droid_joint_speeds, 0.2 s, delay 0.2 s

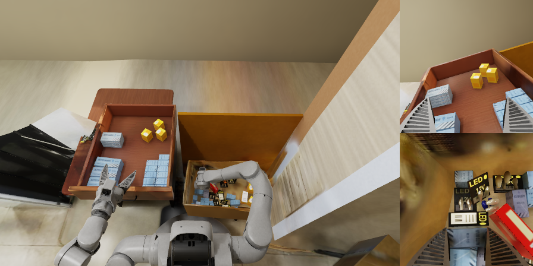R joints 34 -19 -133 -93 154 3 -45, 460 -52 -334, 21 0 -98, -1 -100 0, 60. L joints 101 33 -121 -168 -129 68 19, 328 333 226, 93 0 -38, -11 -96 -26, 119. Camera -89 -10 1136, 57 -2 -82, 0 -100 2

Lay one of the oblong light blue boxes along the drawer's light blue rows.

[0.07, -0.04, 0.02, -0.08, 0.01, 0.00, -0.04, 0.52, 0.00, 0.00, 0.00, 0.00, 0.00, 0.00, 0.00, 0.01]
